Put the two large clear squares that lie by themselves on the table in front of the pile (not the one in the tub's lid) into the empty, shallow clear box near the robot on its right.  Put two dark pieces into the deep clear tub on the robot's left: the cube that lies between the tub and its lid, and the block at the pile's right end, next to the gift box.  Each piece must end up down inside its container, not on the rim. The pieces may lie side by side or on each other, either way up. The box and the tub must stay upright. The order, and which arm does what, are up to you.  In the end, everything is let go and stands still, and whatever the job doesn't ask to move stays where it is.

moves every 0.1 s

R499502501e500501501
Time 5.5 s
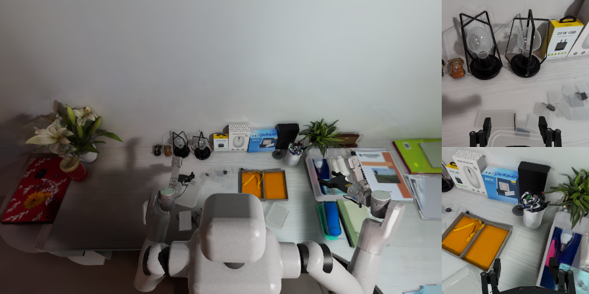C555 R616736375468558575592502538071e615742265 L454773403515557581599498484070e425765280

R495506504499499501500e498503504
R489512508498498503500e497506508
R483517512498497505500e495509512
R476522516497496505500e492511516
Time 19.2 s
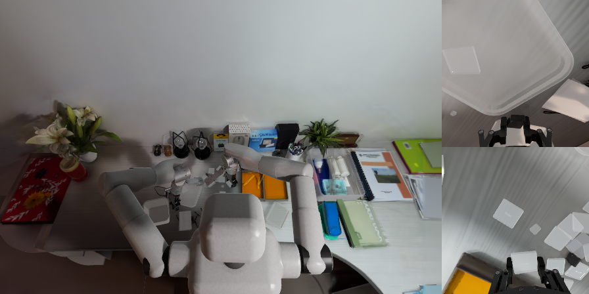C555 R513795398500600500450500587036e571696355 L437798368475595484553500415024e409684341

R501488501 L502491502
R500488501 L504490503503500495490e494489492
R501487500 L506488503505501491490
R500485501 L504486504506501491490
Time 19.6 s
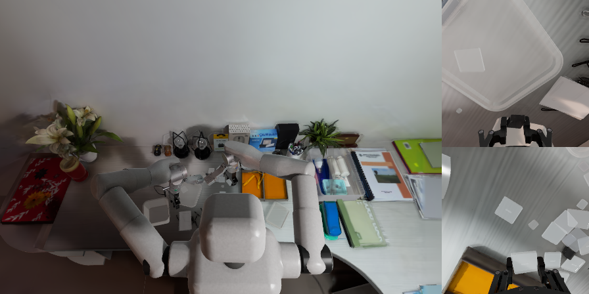C555 R513791398500600500450500587036e572693355 L439795369481598489552500415024e406681338

R501491501 L503489502504500493490
R501496501 L502492501502500495490
Re497494500 L501493501502501497490
Re497493500 L501494501502501497490e490504490
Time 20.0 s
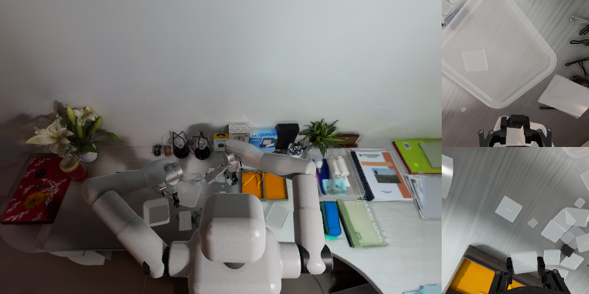C555 R513789398499600500451500587036e572691355 L440791370489599494551501414024e401679332

R501498501 L502495501501500497490e490506491
L503496500501500497490
L502496500501501497490
L502496500
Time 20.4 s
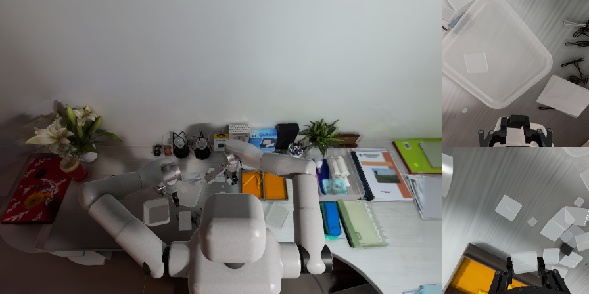C555 R513789398500600500451500587036e572691355 L440790370492600496550500414024e398680330

L501496500501500498490
L501496500501500498490e492504492
L500496500501500498490e493505492
L502497500501500497490
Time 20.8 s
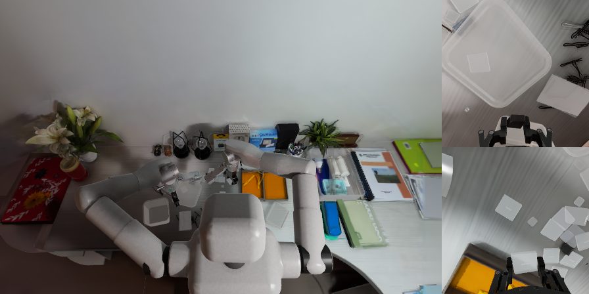C555 R513789398500600500451500587036e572690355 L441788371495600498550500413024e396681327

L502496500501500497490
L501495501501500497490
Re496496500 L501496500502501497490
Re496495500 L501497500
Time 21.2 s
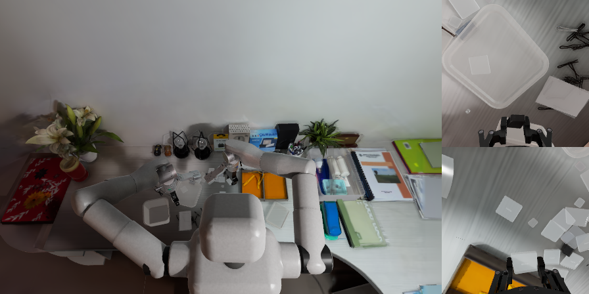C555 R513789398499600500451500587036e571690355 L441787371499600500549500413024e394681325

L500498499
Le497505497
Le497505497
hold
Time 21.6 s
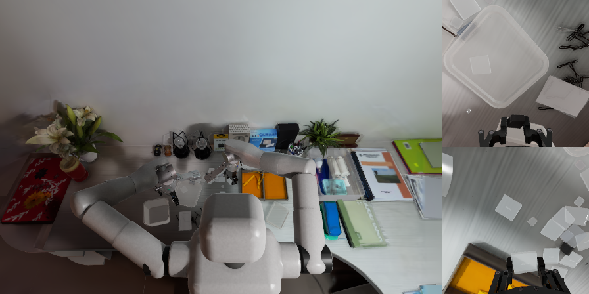C555 R513789398500600500451500587036e571689355 L441787371499600500549501413024e393682324

hold
hold
hold
hold
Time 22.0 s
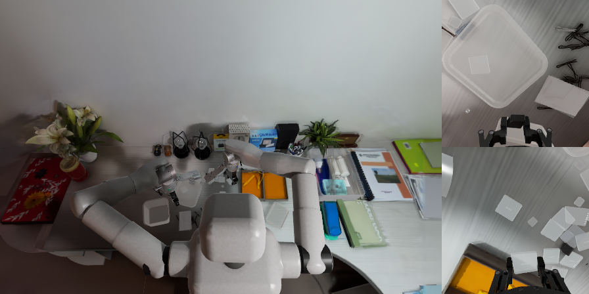C555 R513789398500600500451500587036e571689355 L441786371500600500549500413024e393682324

hold
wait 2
R504500500e502500500
R518502499500501498490e511499499
R537504497500503497490e525497497
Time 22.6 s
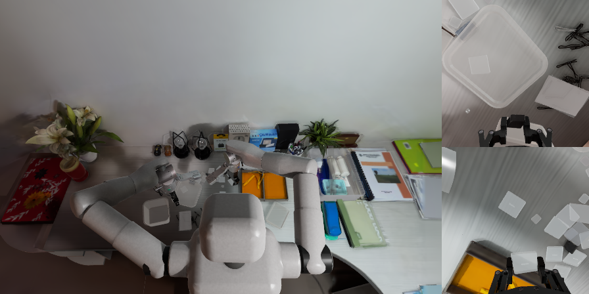C555 R517789397501600500451500587036e575688354 L441787371499600500549500413024e393682324

R555506493500506496490e539496494
R567506487500507496490e550495489
R573506478499507496490e558495483
R574505469499507497490e562495476
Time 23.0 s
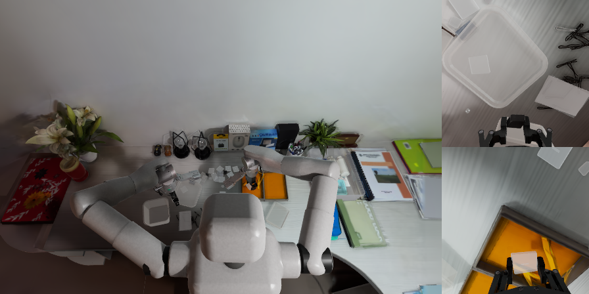C555 R542792390507600499458503591036e593687349 L441787371499600500549500413024e393682324

R570503461499508498490e564496469
R562501454499508500490e562497462
R551499450500508502490e558499456
R541497448500508503490e552501453
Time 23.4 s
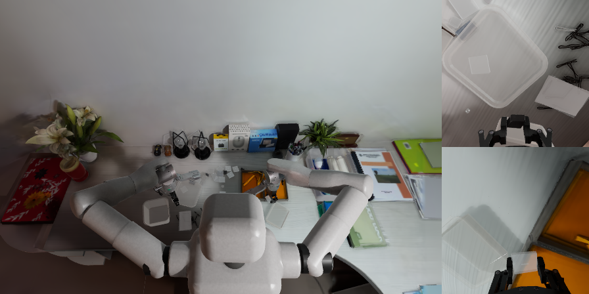C555 R563793373507600499466504594036e614686336 L441787371499600500549500413024e393682324

R529495449500507503490e544502453
R519494455501506504490e535503455
R511494463501505504490e527503460
R507495472501504503490e519503469
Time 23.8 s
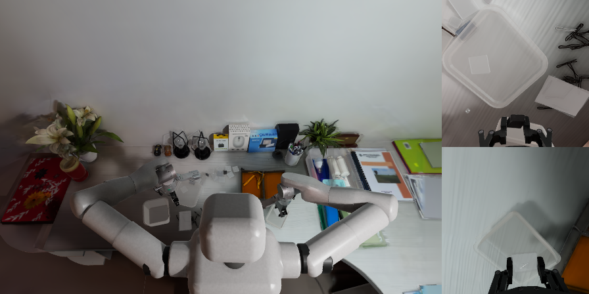C555 R571790354502600499473501596036e628687318 L441787371499600500549500413024e393682324

R503496484501503502490e511502480
R502498494e505501491
hold
hold
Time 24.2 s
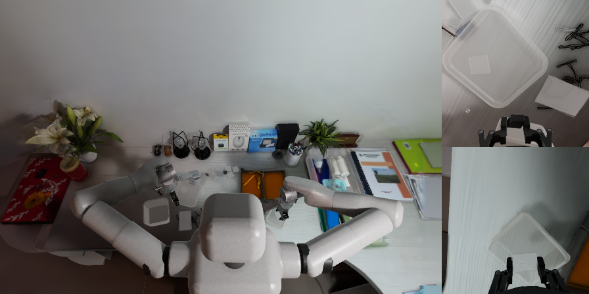C555 R571790351500600500475500597036e631687314 L441787371499600500549500413024e393682324

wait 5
R499506501 L499497500500504499490
R498512501 L498494499500507499490
R499510499 L499494500500505500490
R499511499 L498495499500506500490
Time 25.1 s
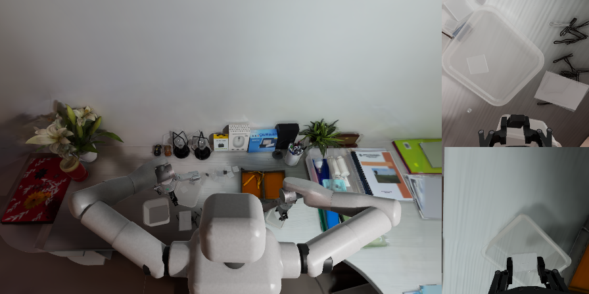C555 R571793351500600501475499597036e630688315 L441785371500600499543499410024e393680323

R499514500 L497495499501509500490e495502493
R499516499 L496494498501509500490e494504491
R499516498 L498495497500508499490
R499515497 L493495496500512500490
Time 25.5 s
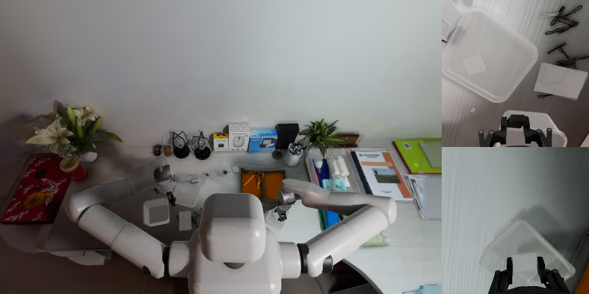C555 R571798352500600501476499597035e629690318 L439783370500600500529500404023e391680320

R499514497 L489496494500514500490
R499512497 L490497494500512500490e490510485
R499507497499499500514 L489498494500511500490e488516484
R499503497499499500508 L491501493500512498490
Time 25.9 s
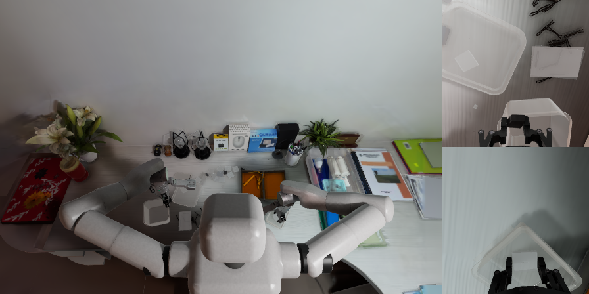C555 R571802352500600501475499597041e628692319 L434782368500600500511500401023e388682314

R500501499499500500505e502504498 L491501493500512499490
Re502505497 L490500493500512500490
L489499493500513500490e491515483
L490500494500512500490e490519482
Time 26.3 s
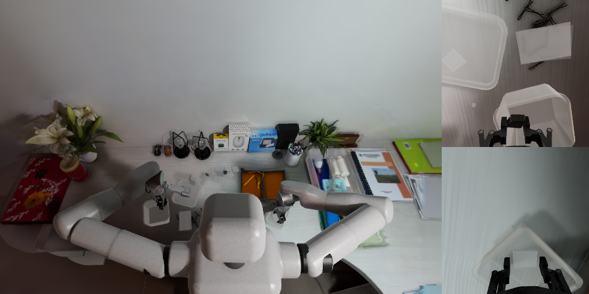C555 R571802352500600500475500597043e628693319 L429782366499600500494500400023e385684309

R500495499 L492501493499512499490
R500490499 L490501492499513499490
R500488502 L490500494500511499490
R500487503501500501504 L492500496500509499490e495514486
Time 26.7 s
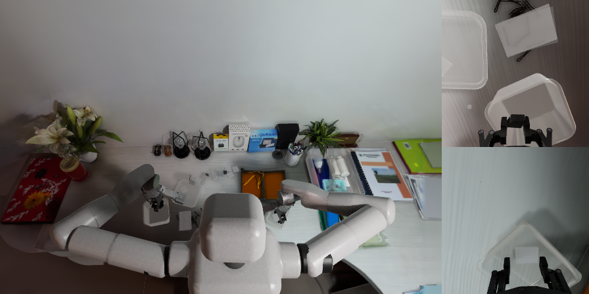C555 R571799351500600499475501597044e629692317 L424782363500600500475500403023e382689303

R500487502 L494500497500507500490e496514488
R499487502 L496501496500505499490
R499488502 L497501496500506499490
R500489503 L497500497500505500490
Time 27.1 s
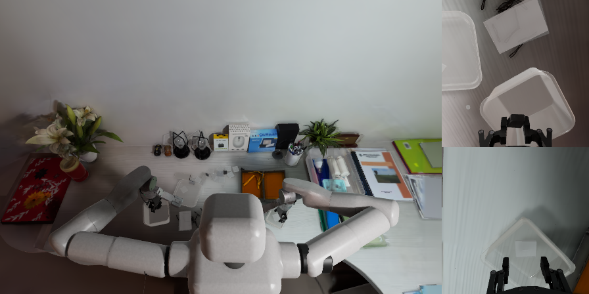C555 R571795351500600499475501597047e630690315 L422782362500600500466500406023e381693299

R500491502 L497500497500505500490
R500491502 L497500498500505500490
R500493502 L498500498
R500494503 L498500498500503500490
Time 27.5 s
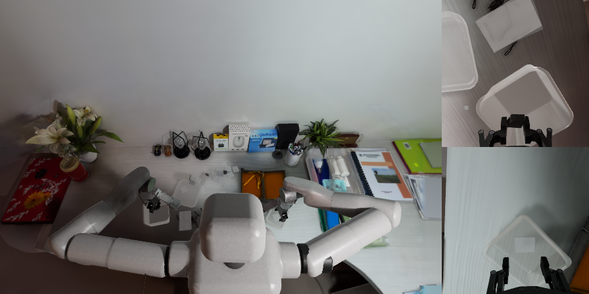C555 R571792351500600499475500597047e630689314 L421782361500600500462500407023e381693298

R500494502 L497500498500505500490
R500494501 L496500497500505499490
R500494501 L496500498500505499490
R500495502 L496500498500504500490
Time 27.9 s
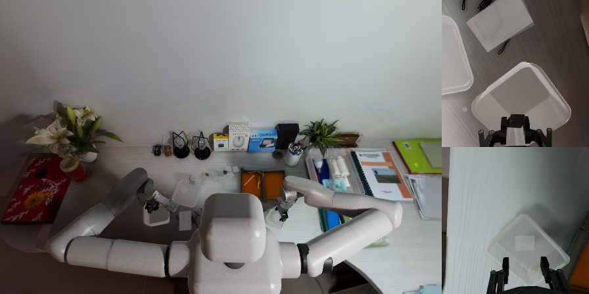C555 R571790351500600499475500597047e631689314 L419782360500600500455500411023e380694295

R500495502 L497499498500504500490
R500495501 L498500498500504500490
R500495501 L498500499500504500490
R500495502 L498500498500504500490
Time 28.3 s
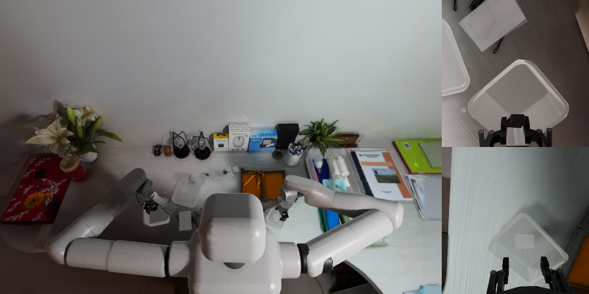C555 R571789351500600499475500597047e631688313 L418782360500600500450500413023e380695294

R500497502 L497500498500504500490
R500498502 L497500498500504500490
L497500498500504500490
L497500498500504500490
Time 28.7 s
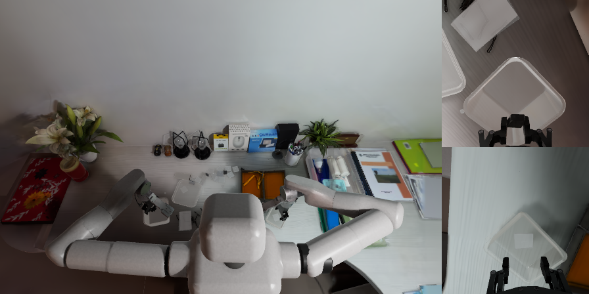C555 R571789351500600500475500597047e631688313 L417783359500600500446500416023e380696293

L497500499500503499490
hold
hold
hold
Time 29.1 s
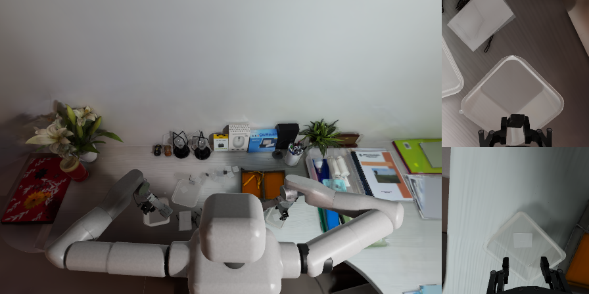C555 R571788352500600500475500597047e631688313 L416783359500600500444500417023e380696292

hold
R500501502e499500502
R501502508500499499500e497500506
R502503518501498498500e493500512
R501504528501496498500e490500518
R500505536501495498500e486500523
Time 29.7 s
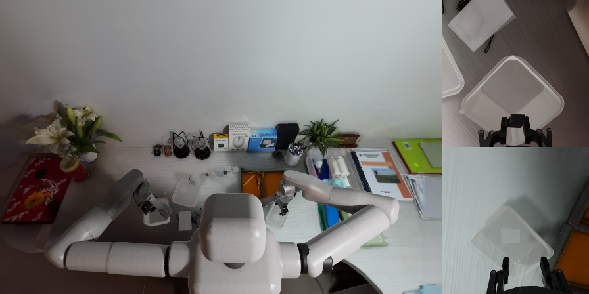C555 R572790360502600501472500596047e628688318 L416783359500600500444500417023e380696292

R499506543502495497500e483501527
R496505548502494497500e479502530
R492504552502494498500e475503532
R488503556502493498500e471505533
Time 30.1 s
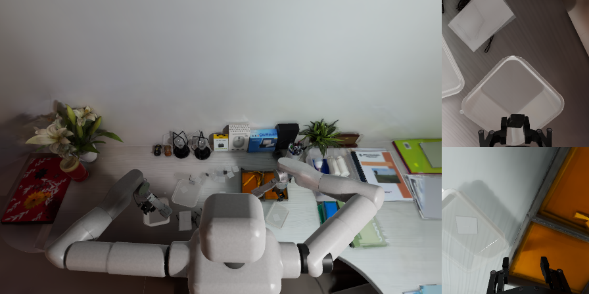C555 R571791380505600504465498593047e620689330 L416783359500600500444500417023e380696292

R483502556502493498500e467507533
R477501556502493499500e463508532
R472500554502492500500e461509530
R468499551502492500500e458511528
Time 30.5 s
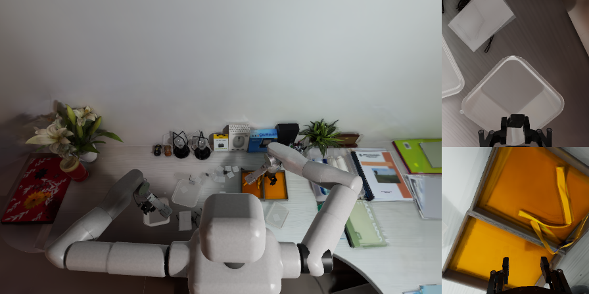C555 R563791402506600507455496589047e606692342 L416783359500600500444500417023e380696292

R464498545501493500500e456512525
R461498540501493501500e456512522
R460498534501493502500e456512518
R461498528500494502500e457512514
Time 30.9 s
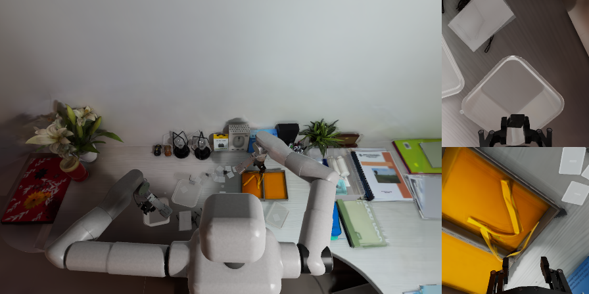C555 R550790418503600508447495585047e590697351 L416783359500600500444500417023e380696292

R462498522499494502500e459512511
R464499517499494502500e462511508
R468500512499495502500e466509505
R472501508499497502500e471508503
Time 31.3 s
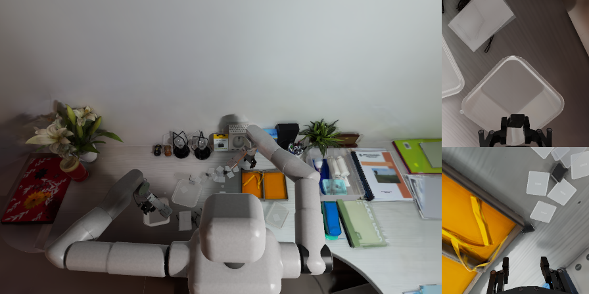C555 R537789425500600507441494581047e576701354 L416783359500600500444500417023e380696292

R477501505500497502500e477506501
R482501502e484505501
R489500501e489503500
R494500500e493502500
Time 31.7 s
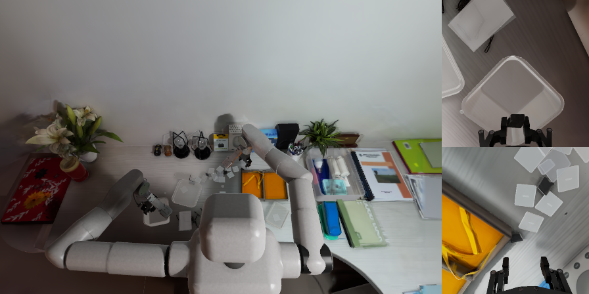C555 R532789426499600508440493580047e570702355 L416783359500600500444500417023e380696292

R498500500
hold
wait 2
R499500500499498500500 L500506500
R499500500499496500500 L500512500
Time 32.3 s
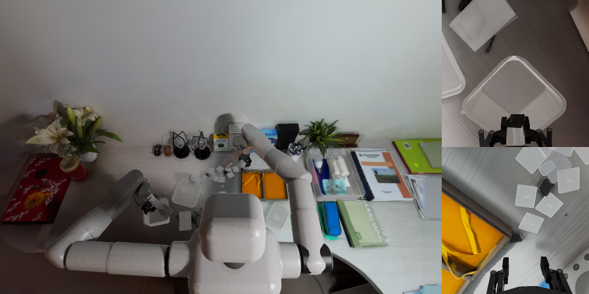C555 R532789426499600507438494578047e570703355 L416784359501600500444501417023e380696292

R499501500500496500500 L498515500
R500501500500497500500 L498513500
R501501500500496500500 L499514499
R502501500500495500500 L499515499
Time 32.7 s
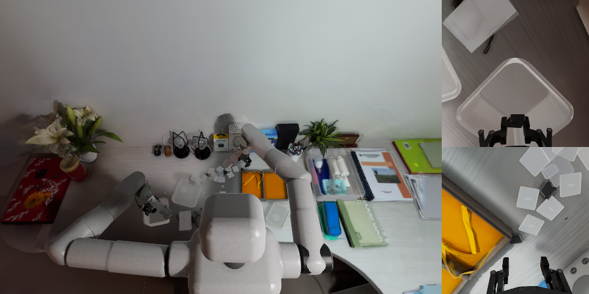C555 R531789426498600507434494575047e569703355 L416789359501600500444501417023e380695294

R502501501500495499500 L499516498
R503501501500495499500e497494501 L499516499
R501501501500494499500e497493501 L499516499
R503499502501495499500 L499512499e501505504
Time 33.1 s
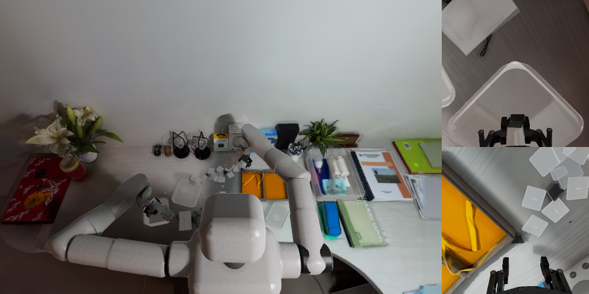C555 R532790426498600506429495570047e568702355 L416795360501600500444501417023e380695297

R501500502501494500496 L499512498e500506503
R502501501500492499500 L500515497
R503501501500492499500 L499517498
R501501501500493500500 L499514499
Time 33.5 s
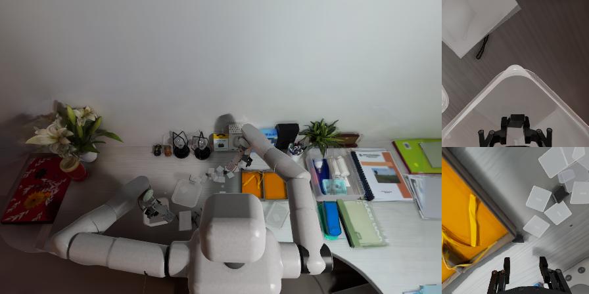C555 R532790426498600506422495562043e568701355 L416800359501600500444501417023e381696299

R501502501500489499500 L499508498499501501514
R502502501500486499500 L500503499500501501512
R501503500500485499493 L500501500500500501509
R503503501500484499493
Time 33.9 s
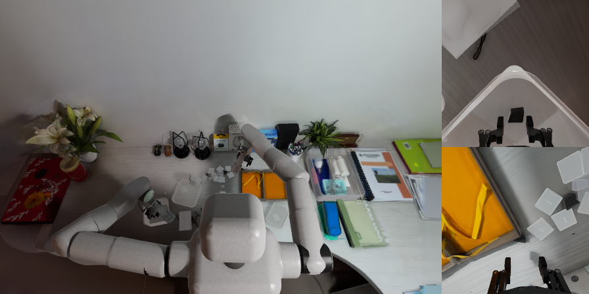C555 R532791426498600506412495548041e567702355 L415802359500600500444500417033e381696300

R502503500500486499492 L501495499
R502502500500489499495 L500489499
R501502500500490499500 L501484501
R501501501500494499500 L501489502
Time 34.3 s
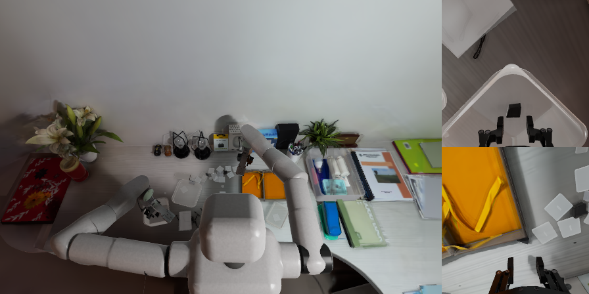C555 R533792426498600506405496531033e566702355 L415798359500600499444499417034e380696298

R501501500500496500500 L501490502
R501501500500496500500 L500489501
R502500500500496499500 L500487501
R502500501500497499500 L501488501
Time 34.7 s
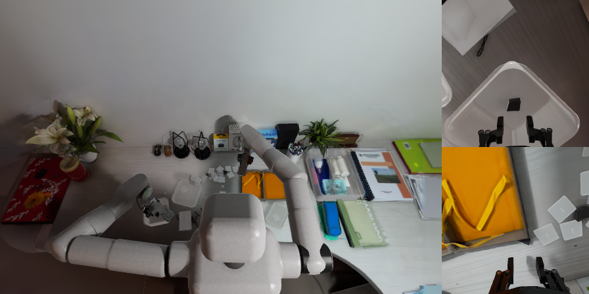C555 R533792426498600506403497526033e565702355 L415794359500600499444499417034e380696296

R500500500500497500500 L501489501
R501500500500497500500 L501490502
R501500500500497500500 L500491502
R502500501500497500500 L500492501
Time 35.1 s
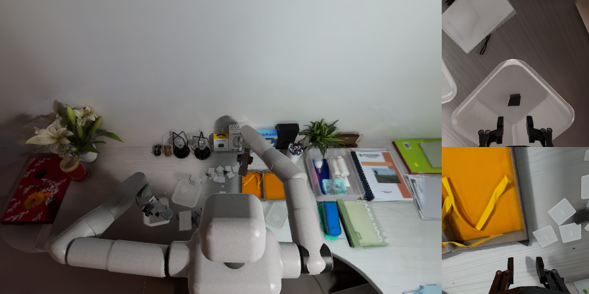C555 R532793426498600506402496522033e565702355 L415790359500600499444499417034e380696295

R502500501 L500493500
R502500501500498499500 L501493501
L501494501
L501495501
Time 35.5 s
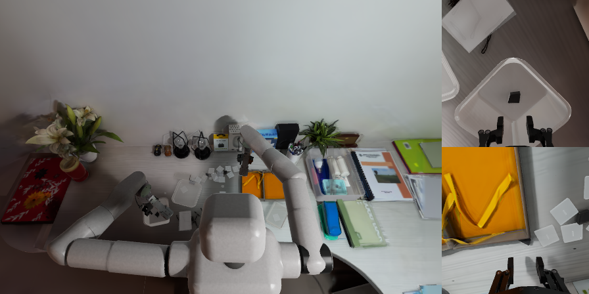C555 R533793426498600506402497520033e564702355 L416788359500600500444499417034e380696294

R501500500500498500500 L500495500
L500495501
L500495501
L500495501
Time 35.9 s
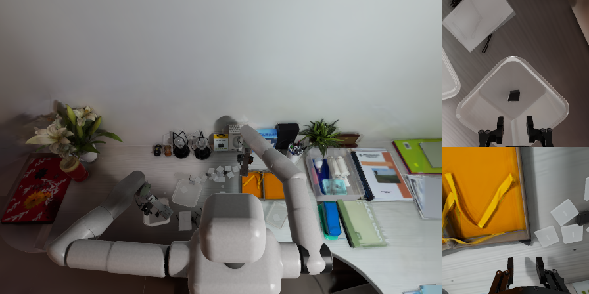C555 R533793426498600506402497519033e564702355 L415787359500600500444499417034e380696293

R501500500500498500500 L501495500
L501495500
L500495501
R501500501500498500500 L500495501
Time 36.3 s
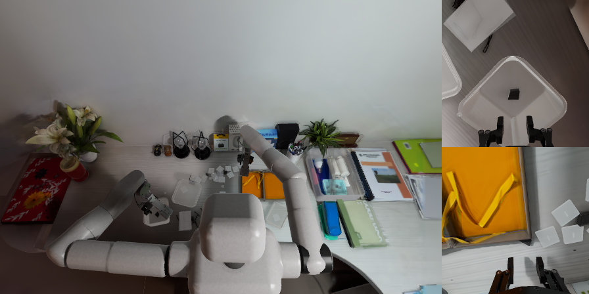C555 R533793426498600505402497517033e564702355 L416785359500600499444499417034e380697293

L500495501
L500495500
R498501499 L500496500
R499501499 L501498501
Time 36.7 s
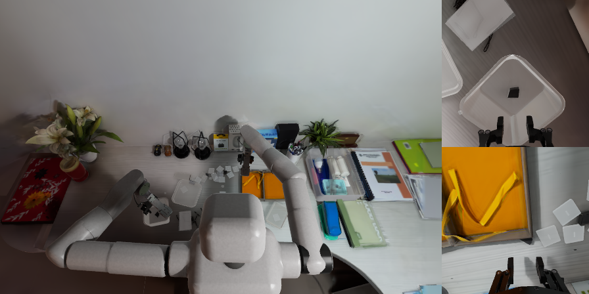C555 R533793427498600506401497516033e564702355 L415784359500600500444500417034e380697292

hold
hold
hold
R500506500
R500512501
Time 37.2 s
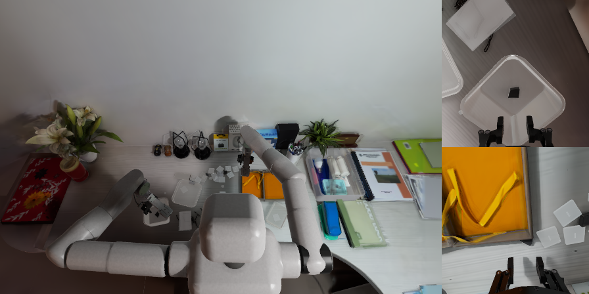C555 R533794427498600506401497516033e563703355 L416784359500600500444500417034e380697292

R500514500
R499515500
R499515500
R499514499
